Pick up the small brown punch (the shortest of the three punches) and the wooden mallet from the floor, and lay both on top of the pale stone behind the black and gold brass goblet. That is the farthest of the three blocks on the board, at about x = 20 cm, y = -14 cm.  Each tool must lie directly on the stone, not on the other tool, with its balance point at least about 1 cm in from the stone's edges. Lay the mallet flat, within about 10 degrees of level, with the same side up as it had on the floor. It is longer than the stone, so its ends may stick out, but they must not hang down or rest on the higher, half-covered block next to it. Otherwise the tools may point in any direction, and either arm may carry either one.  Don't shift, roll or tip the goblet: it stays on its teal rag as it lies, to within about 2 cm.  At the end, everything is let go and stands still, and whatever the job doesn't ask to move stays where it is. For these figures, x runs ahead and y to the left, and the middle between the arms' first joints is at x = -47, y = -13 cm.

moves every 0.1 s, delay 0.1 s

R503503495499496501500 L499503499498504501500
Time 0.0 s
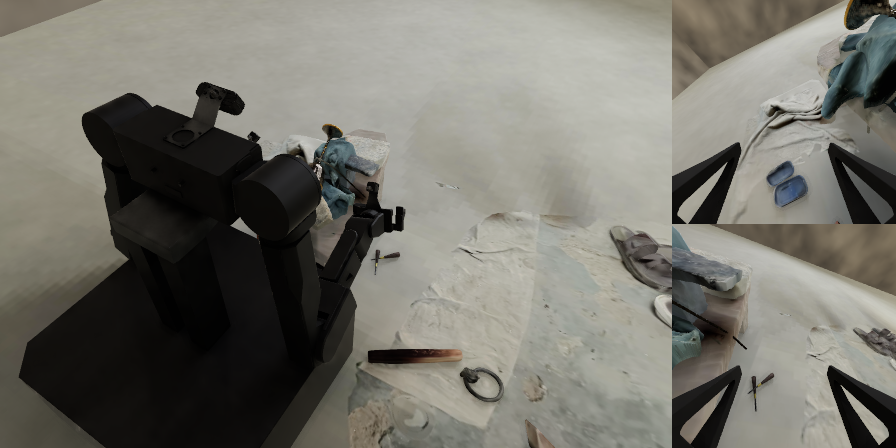C545 R539724499548537580587472460099e494719387 L440722562547535581573535442099e361718471

R506504490498492502500 L498505498495508501500
R515508479495489502500 L493507500494512503500
R519512473493487503500 L489508503493515505500
R520515471491487503500 L487510505493515507500
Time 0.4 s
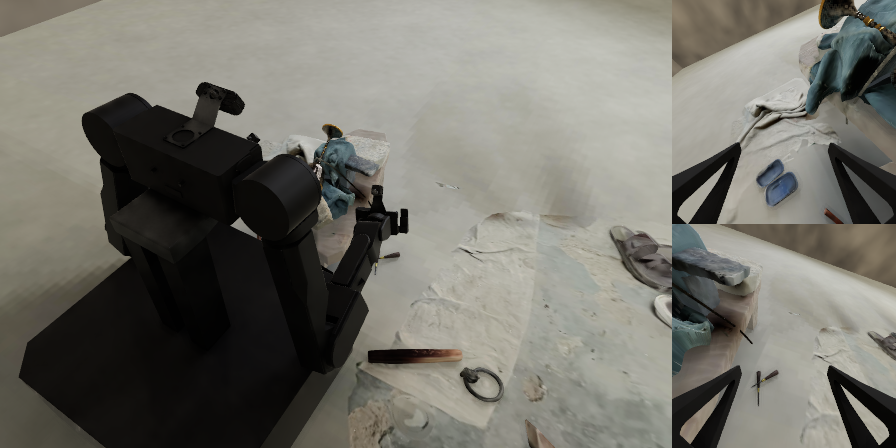C545 R540726496535541584593476473099e502715381 L442726558560542568562529427099e356716475

R521516472491487503500 L488509507494514507500
R520516472491487502500 L490508506494514507500
R521517471491487502500 L490510504494515508500
R520517471491487502495 L492511503494516508494
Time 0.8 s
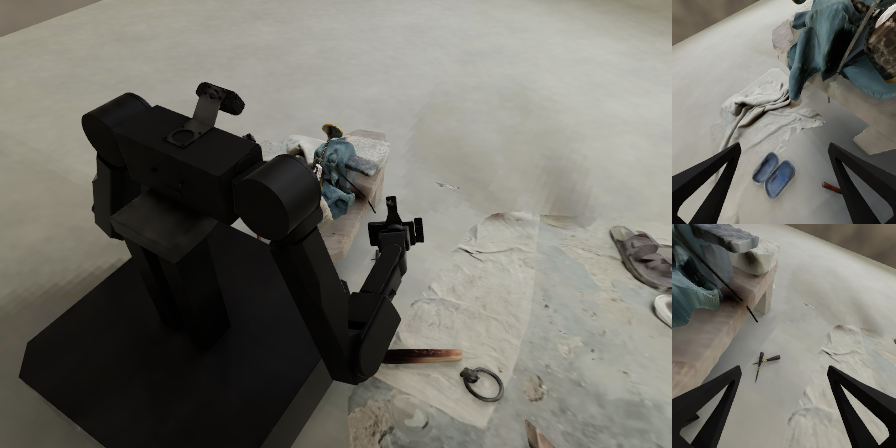C545 R545730486515550585598479496099e516705371 L439730557569554548542525413099e346708486

R521518470490487502495 L492513503494516509494
R521517471490487502500 L492513503495516510495
R523516473490487501500 L492513503495515510500
R521514476491487501500 L492513502495515510500
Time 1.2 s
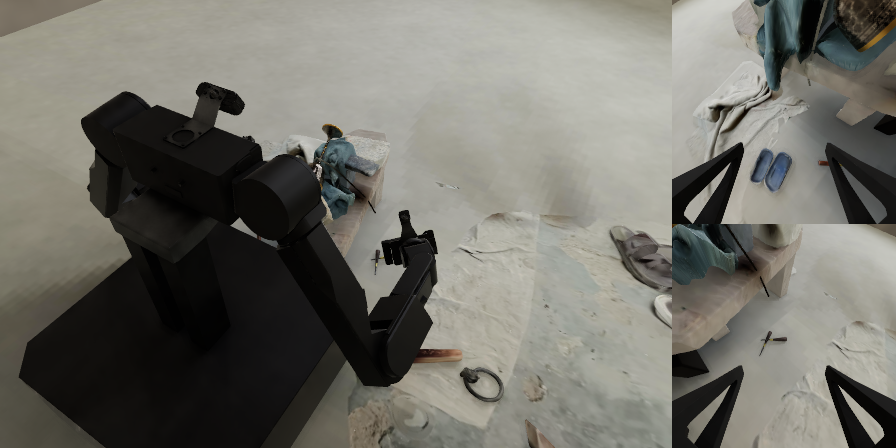C545 R550736475495560580597483519094e529693366 L437734556572565525516520403092e343701497

R522511479492487500500 L492514502496516510500
R521512477492486499500 L492514502497516510500
R521514477492487498500 L492514502497515510500
R520513477492487498494 L493515501498515511495
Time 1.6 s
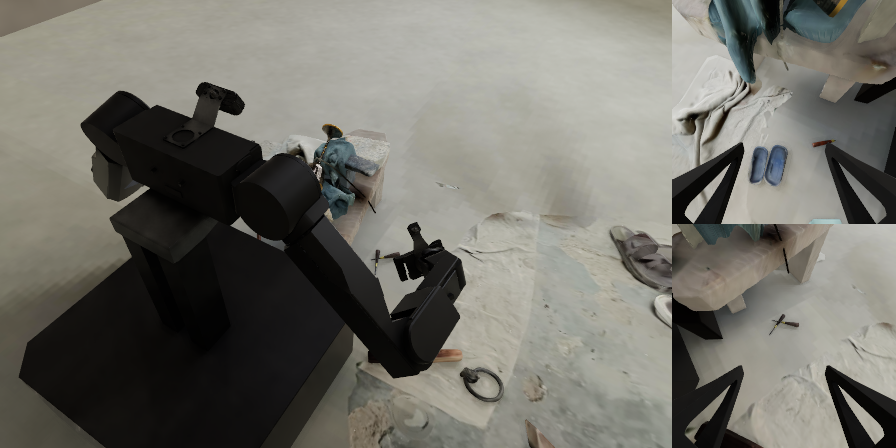C545 R554741466478568570590487541094e539683367 L436739554567574504489515402092e344694508

R518513478492487498494 L492517501499515511495
R517513478492487498495 L493516500500516510495
R516513478493486498500 L493516500500516511500
R514513478493486497500 L496516499500516510500
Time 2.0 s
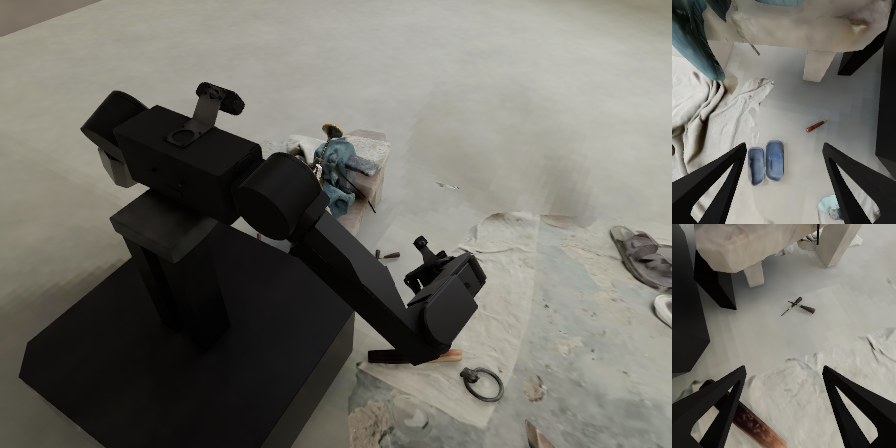C545 R558747458467574558581490558088e545678371 L434745552556582490467512406086e348691516

R513513479493487497500 L499517497501516509500
R510513478494486497500 L501518493501516508500
R510514479494485496500 L506519489501518507500e520485523
R509515477494485496495 L508519488502519507494e522483524
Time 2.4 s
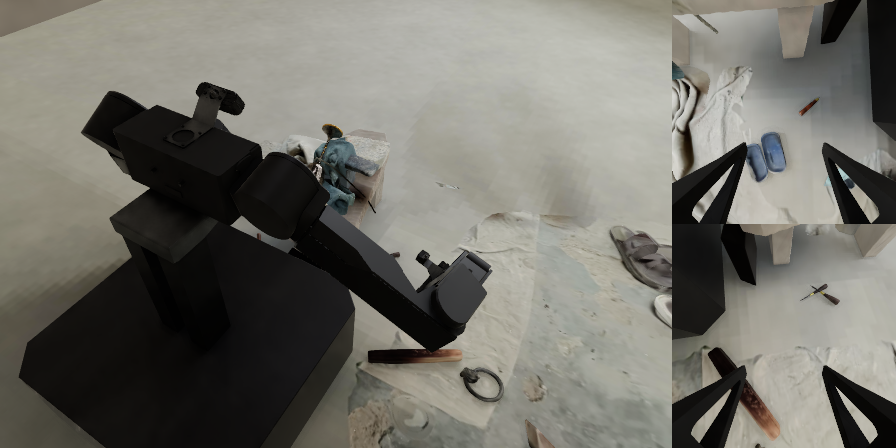C545 R560753449458579544565493575087e551672377 L430752551540589481445507417085e354686524

R508514479495486496495 L503519491504519509494
R508516477495486496500 L502520490504518507495
R508516477495485496500 L506523487504519506500
R508516478495486495500 L508522485503520505500
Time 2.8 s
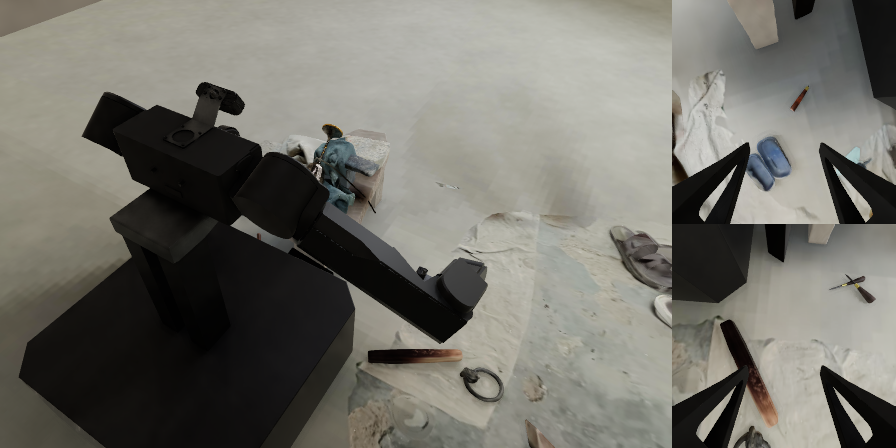C545 R561761440453584527543495590082e554669382 L430761547524594476423503436078e363681532

R507515479496486495500 L509522486504519505500
R506516478496485495500 L507522487505519505500
R506515480497487495500 L506521487505518504500
R505508488498492497500 L505513491503512503500
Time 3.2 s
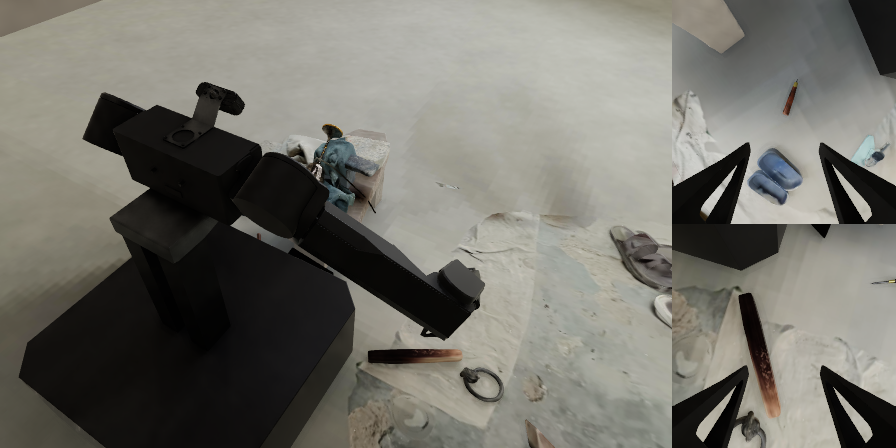C545 R562769431455589512522498598082e555669385 L431771543511597478409501458078e371680535

R504507490498493497494 L506510493503510502494
R504508490499492497494 L507509497504510501494
R504507491499493498500 L507510493503510501500
R504506491498495498500 L507508494503508501500
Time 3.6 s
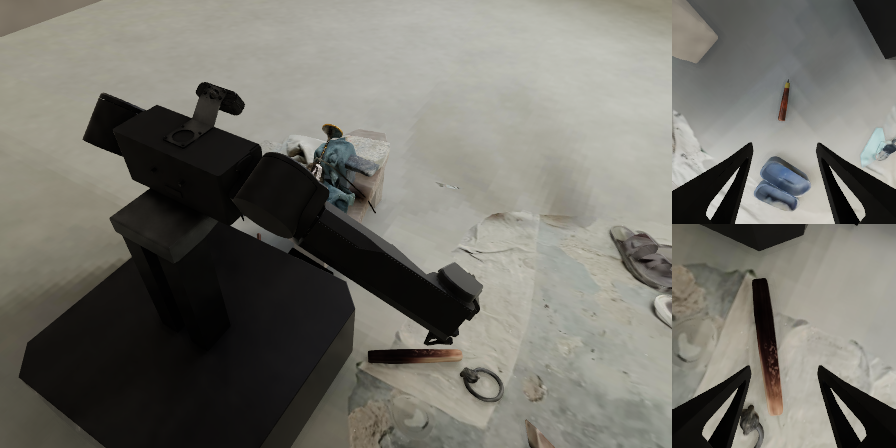C545 R563772427458591505510499599076e555669386 L431775540505598481404500472071e375680535

R503504494499497498500 L506505496502505500500
R503503496500497498500 L506504498502505500500
R502504494499496498500 L505505497502506500500
R501505492499496499500 L507505495502507500500
